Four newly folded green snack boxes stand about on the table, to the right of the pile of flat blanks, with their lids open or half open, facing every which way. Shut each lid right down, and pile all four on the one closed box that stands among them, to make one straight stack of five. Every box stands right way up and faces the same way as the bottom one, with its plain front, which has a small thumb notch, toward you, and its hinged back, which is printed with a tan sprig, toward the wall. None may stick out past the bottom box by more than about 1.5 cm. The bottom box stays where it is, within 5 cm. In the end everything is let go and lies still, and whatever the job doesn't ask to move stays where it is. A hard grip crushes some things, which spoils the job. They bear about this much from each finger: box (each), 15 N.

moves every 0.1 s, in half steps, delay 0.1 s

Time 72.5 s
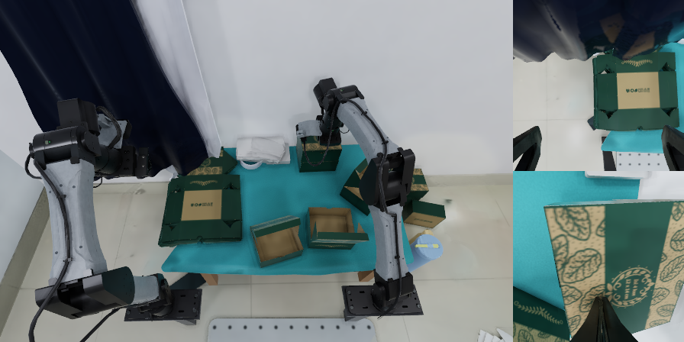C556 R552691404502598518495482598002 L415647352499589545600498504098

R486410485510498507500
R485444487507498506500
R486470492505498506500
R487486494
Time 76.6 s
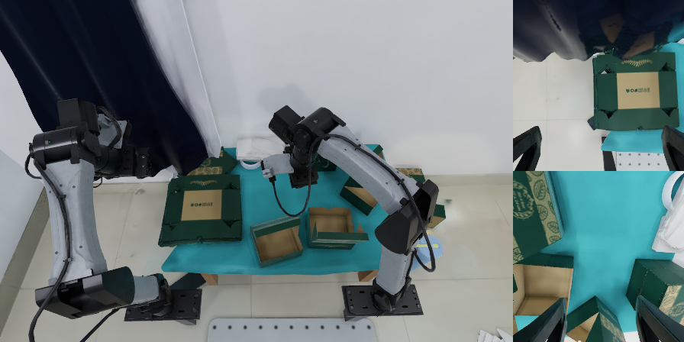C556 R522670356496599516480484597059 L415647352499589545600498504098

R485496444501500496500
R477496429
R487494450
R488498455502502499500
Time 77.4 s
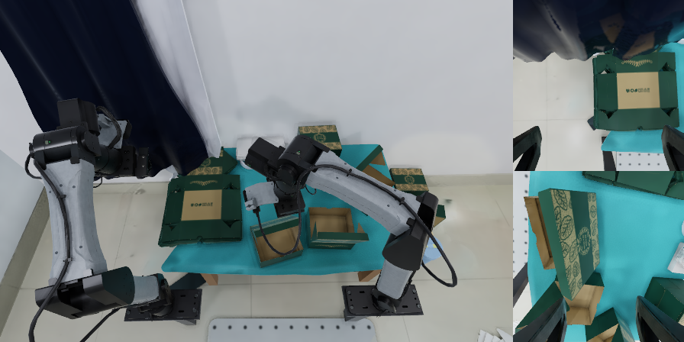C556 R512670337496599514474485595059 L415647352499589545600498504098

R484520462504502499500
R492512479
R498516491506502500500
R501520502506502500500
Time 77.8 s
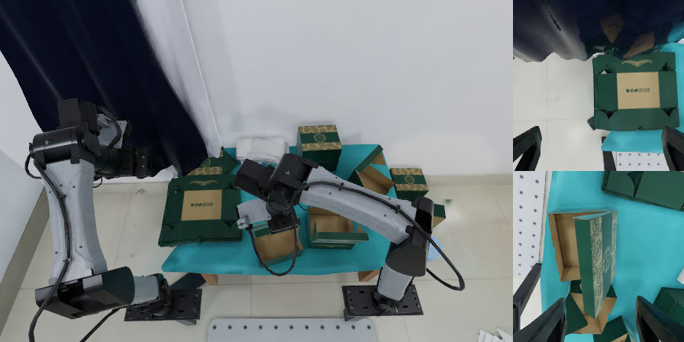C556 R507673327496599513472486595059 L415647352499589545600498504098

R503524503
R503520503505500497500
R504518501
R504516501504498499500
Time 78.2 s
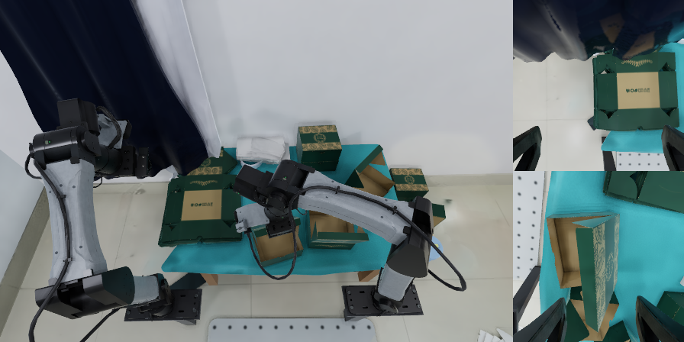C556 R506677327496599513472486595059 L415647352499589545600498504098

R503514503
R503512503
R503508503
R506504502
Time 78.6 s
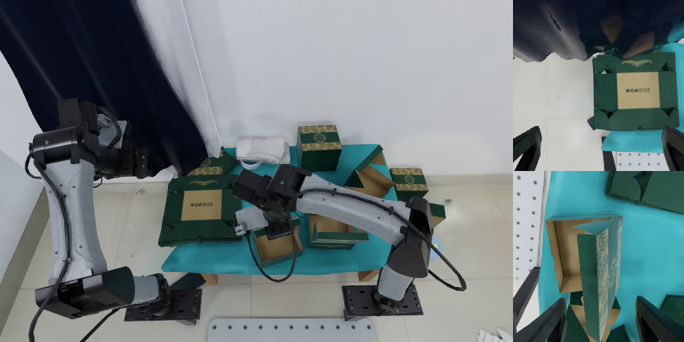C556 R506680326496599513471486595059 L415647352499589545600498504098

R505500504
R505498504
R505498506
R507498506
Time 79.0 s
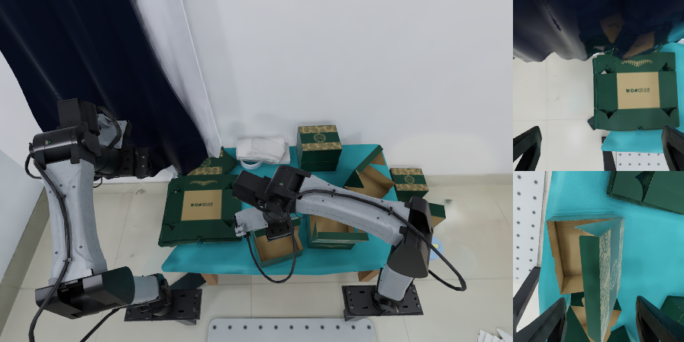C556 R506681326496599513471486595059 L415647352499589545600498504098

R505498506
R505498504
hold
hold
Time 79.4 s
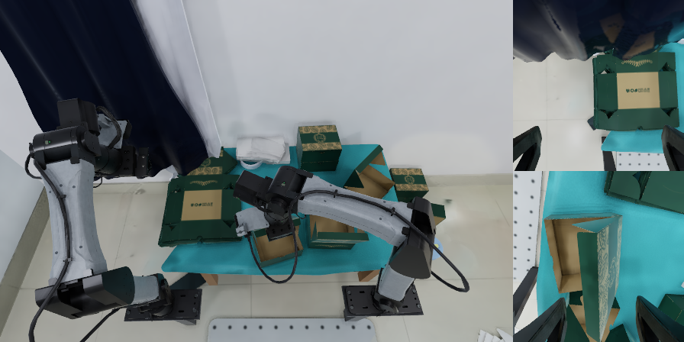C556 R506680327496599515471484594059 L415647352499589545600498504098

hold
hold
R497526503
R496550507
R500574506498498493500
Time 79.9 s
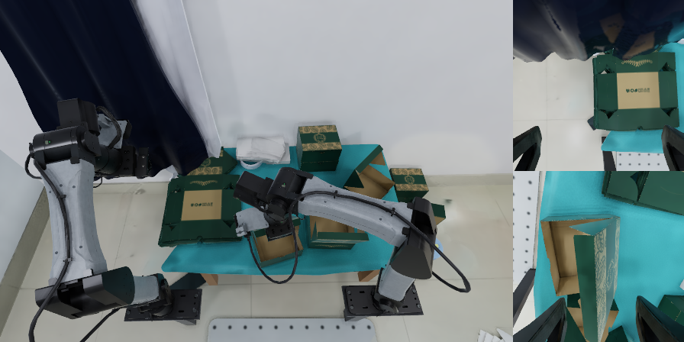C556 R506681327495599516471483594059 L415647352499589545600498504098

R504582507495498488500
R504580509493500488500
R504580509493498488500
R505582510495498488500
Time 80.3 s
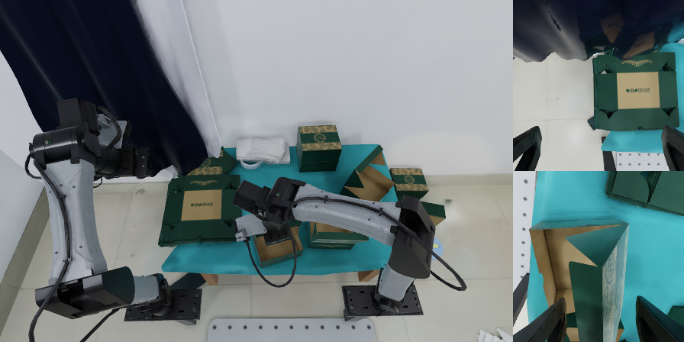C556 R505692328495599516471483594059 L415647352499589545600498504098

R507558512495498490484
R506538514495500490484
R503516518496500493487
R498506520497498495494
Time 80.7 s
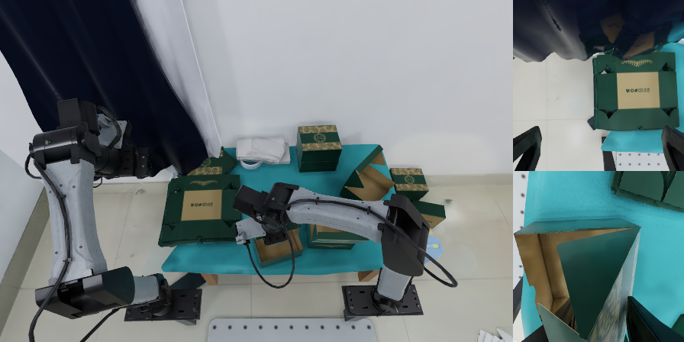C556 R505699329497599515470485594043 L415647352499589545600498504098

R495500524497498495491
R495498526495498494494
R494502521495498494500
R494506513495498496500
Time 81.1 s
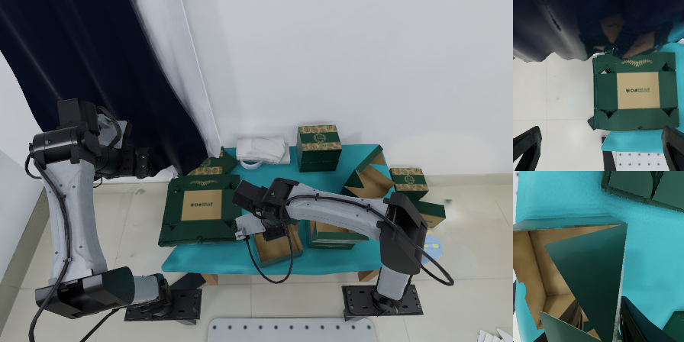C556 R505697331498599516470484594033 L415647352499589545600498504098

R496468505498498501522
R498430501500498506522
R492402498502500509510
R491386495503500511500
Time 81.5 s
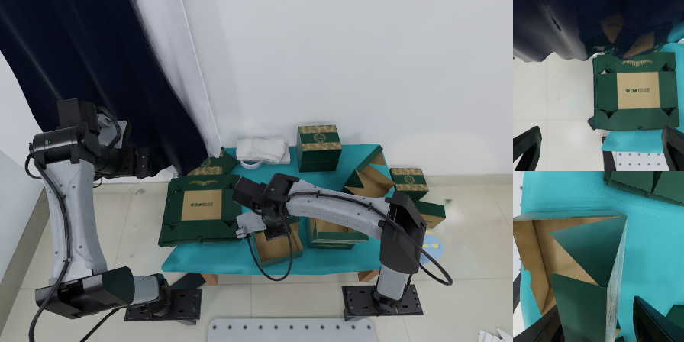C556 R506692331500599515470486594054 L415647352499589545600498504098

R497400489506506514500
R504422480510512517500
R521458458511518518500
R535484445514522517500
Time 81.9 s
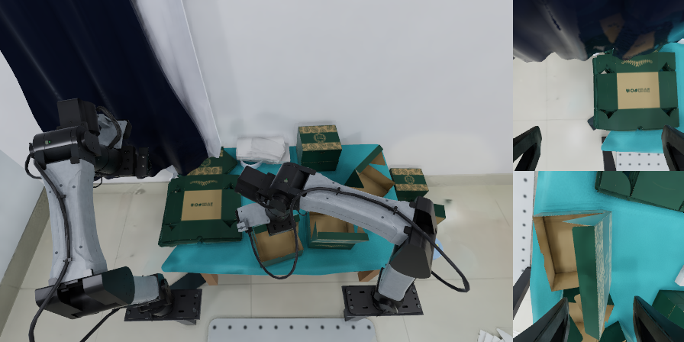C556 R507678328494598519473480594054 L415647352499589545600498504098

R543518439510524509500
R538540442509526505500
R530548448506526500500
R519560458502522492500
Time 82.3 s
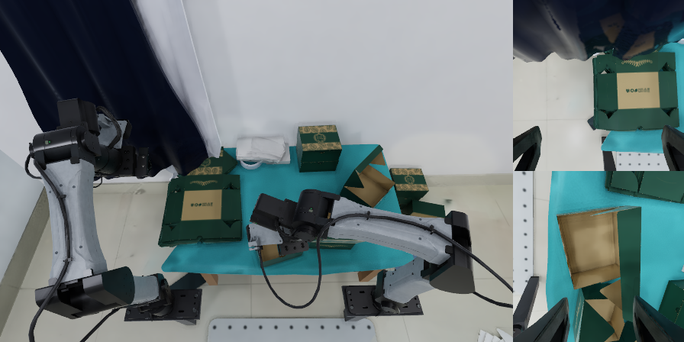C556 R513680317489596525481473594054 L415647352499589545600498504098

R505566468500518487500
R500570473499512483500
R496554484498510485500
R497554495491500487475
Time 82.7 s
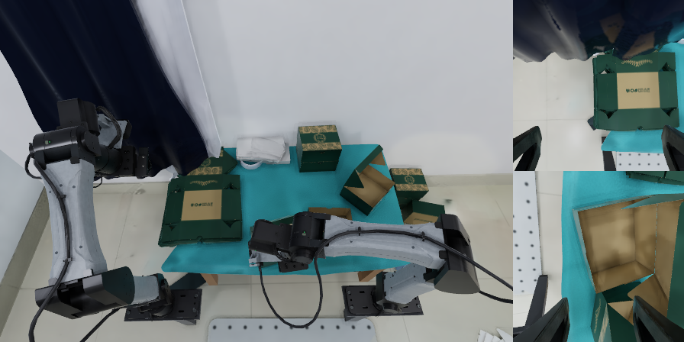C556 R515688311495596526486473595054 L415647352499589545600498504098

R494550505486494490475
R497552503482486489488
R500546500483488487500
R502540501484486491500
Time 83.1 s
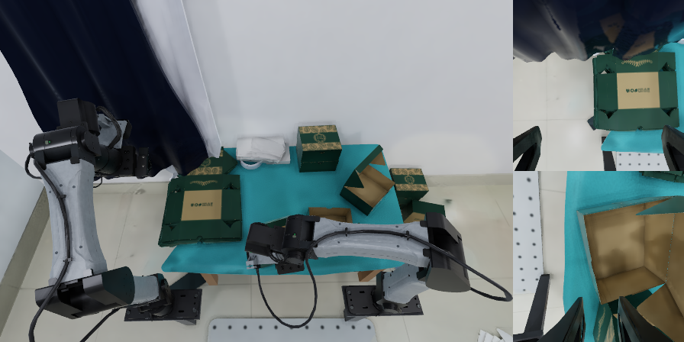C556 R514694311497597523483477596030 L415647352499589545600498504098

R502538501483486493500
R503538503483484493500
R504536501483484493500
R502536501483484493500
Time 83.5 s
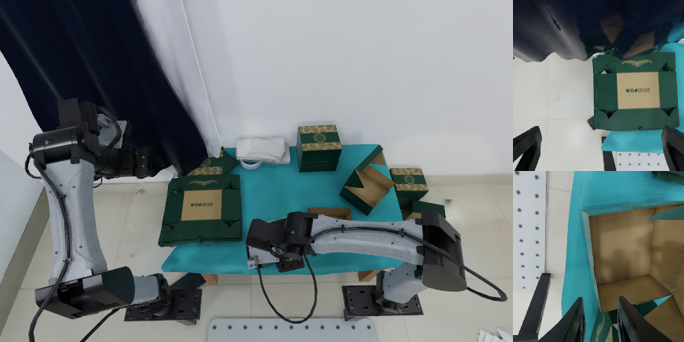C556 R513697312496598518478481596030 L415647352499589545600498504098

R504536499483486493500
R502534499485486494500
R503528497487490494500
R503522497490494493500
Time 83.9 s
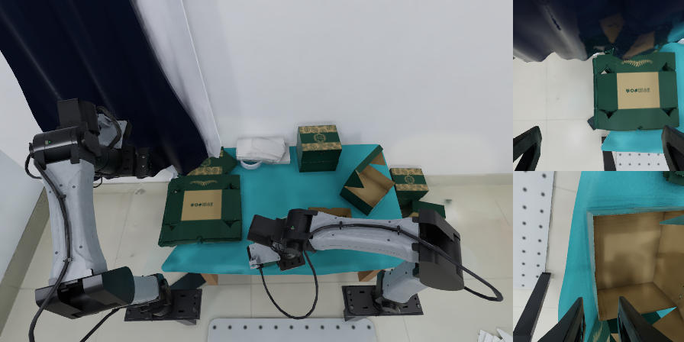C556 R514700313496599514473485595030 L415647352499589545600498504098

R503520497492496493500
R502520499492498493500
R502518499492498493500
R502518499492498493500
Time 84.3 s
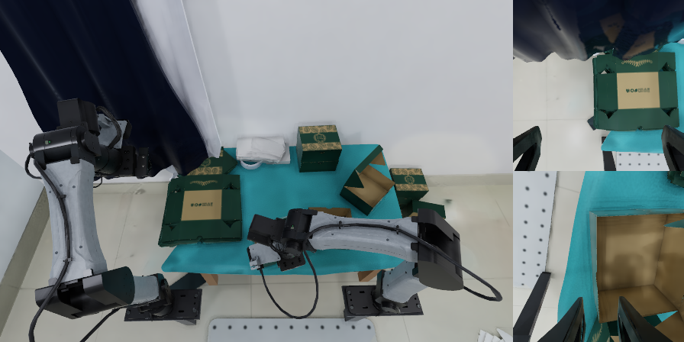C556 R514701313496599513470487595030 L415647352499589545600498504098

R501514498495498496500
R499506498
hold
hold
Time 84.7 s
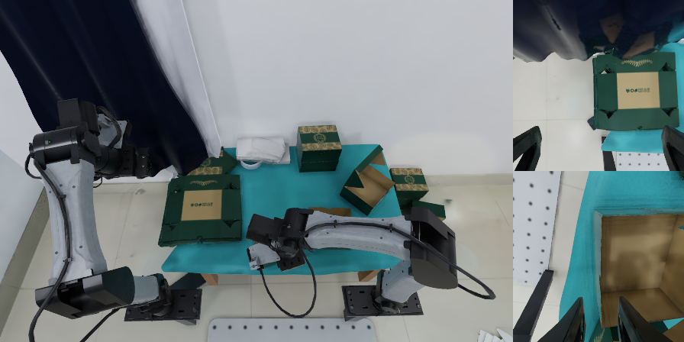C556 R514702312498599510469490595030 L415647352499589545600498504098

hold
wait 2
R499522502506500502500
R497546503512500503500
R505564504501500496500
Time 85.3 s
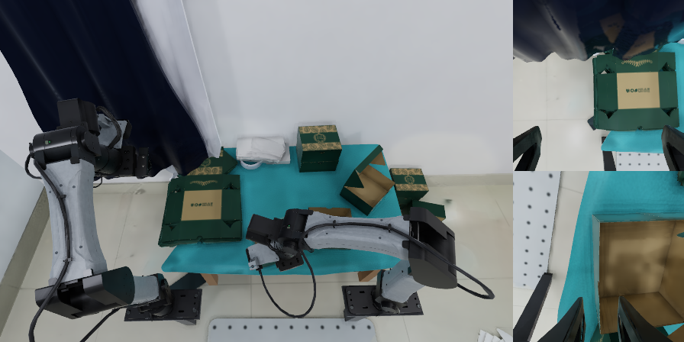C556 R513705313495599511470488595030 L415647352499589545600498504098

R509568505489500488500
R507558504481500488500
R504546501476500491500
R499524496482498497476
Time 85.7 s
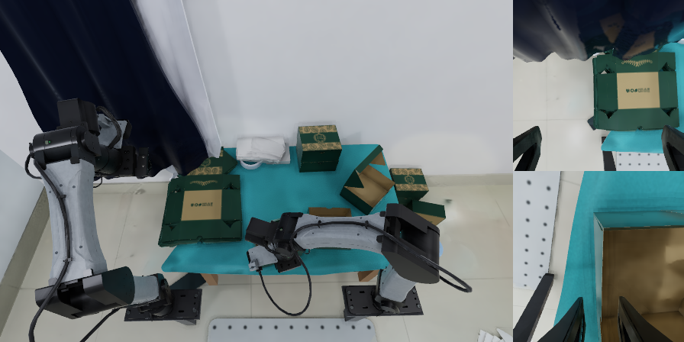C556 R514716314501600505470495595030 L415647352499589545600498504098

R492506493489496501476
R487494496496496505491
R488492499
R488492499
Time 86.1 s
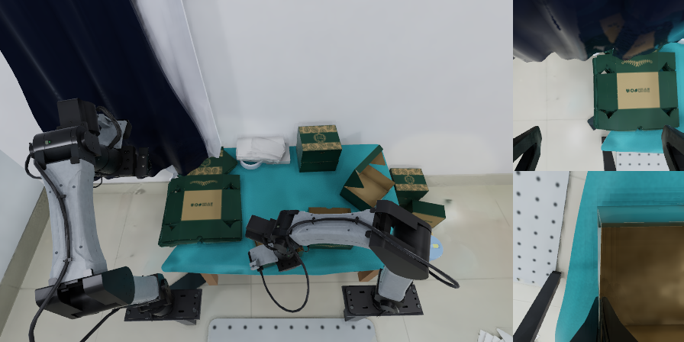C556 R515718313504600500470501595002 L415647352499589545600498504098

R488492499
R485450502500498508500
R482410505503500511500
R483388524504504509500
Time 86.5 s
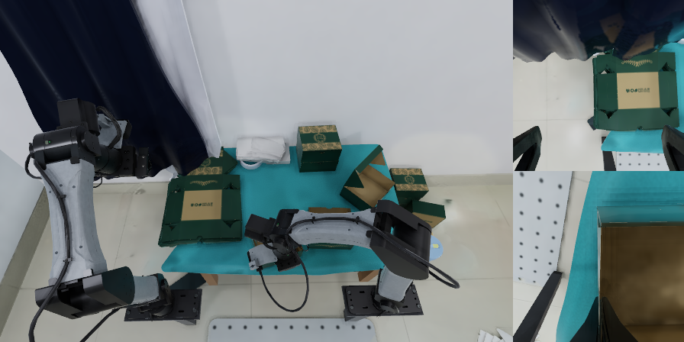C556 R514716313504600498469503595002 L415647352499589545600498504098

R481382542506508508500
R486390571507510506500
R491400589507508506500
R507414606507508504500
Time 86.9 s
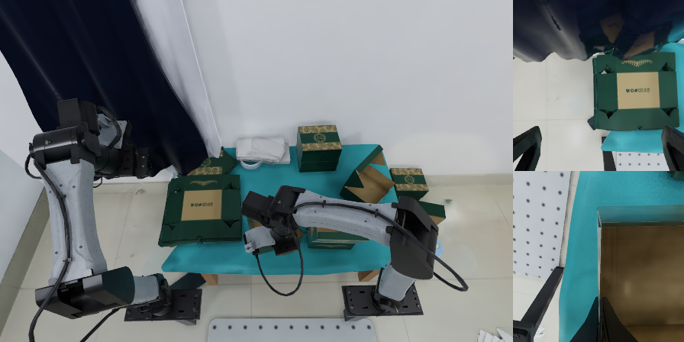C556 R512697320501600498473502596002 L415647352499589545600498504098

R522430611506506500500
R527452587506502500500
R521470562506500500500
R520480539505498497500
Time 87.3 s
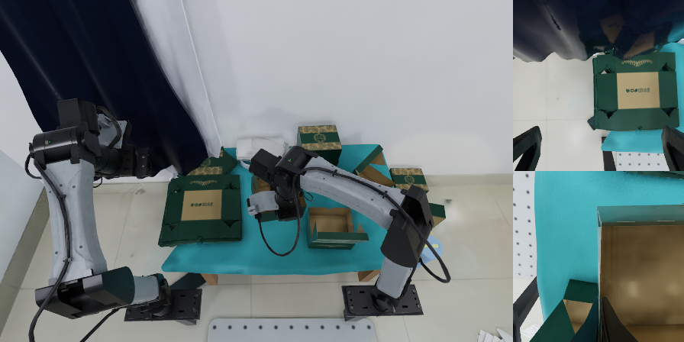C556 R514686337498600500479499598002 L415647352499589545600498504098

R518486532504498495500
R517488528
R516490523
R515490521505502497500
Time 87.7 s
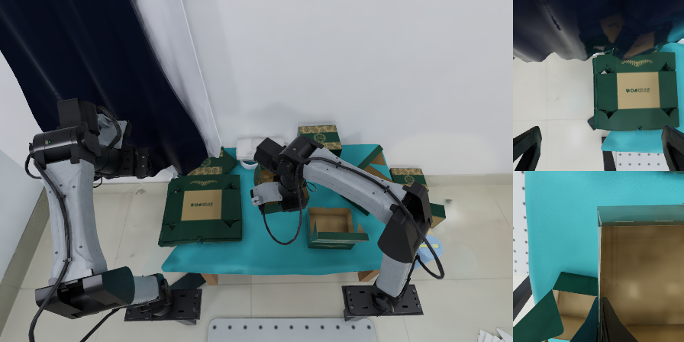C556 R516684341498600500478499598002 L415647352499589545600498504098

R513490520505502497500
R513490520504502495500
R513490520504502495500
R512494516504502495500
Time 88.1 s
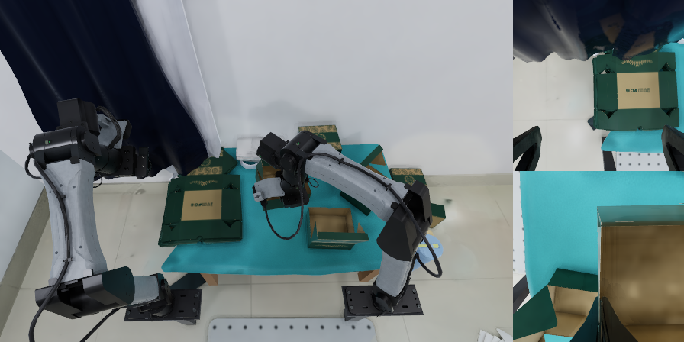C556 R517682344498600501479499598002 L415647352499589545600498504098

R511496512504502495500
R508498507504502495500
R508498507
R508498507504502495500
R508498507504502495500
